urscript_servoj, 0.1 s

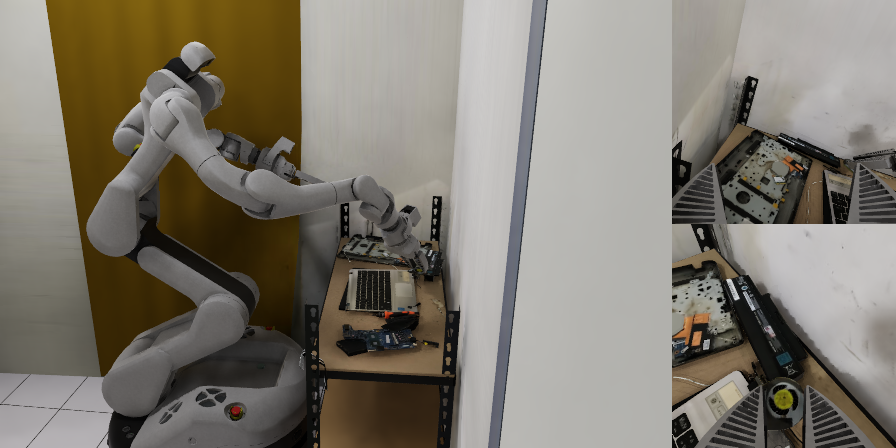R joints -1 -26 -56 -74 32 -48 26, 663 26 61, 37 53 -76, 81 -58 -1, 35. L joints 122 -16 -13 -167 -22 31 -11, 348 263 236, 93 -1 -38, 12 -94 32, 118. Camera 603 -1764 845, -10 93 -34, 99 11 0
servoj([-0.0168, -0.4496, -0.9790, -1.2938, 0.5655, -0.8333, 0.4612]) # right
rq_move(182) # right
servoj([2.1299, -0.2752, -0.2226, -2.9218, -0.3771, 0.5431, -0.1872]) # left
rq_move(3) # left

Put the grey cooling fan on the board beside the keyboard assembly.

servoj([-0.0142, -0.5014, -0.9741, -1.2705, 0.5588, -0.7935, 0.4940]) # right
rq_move(191) # right
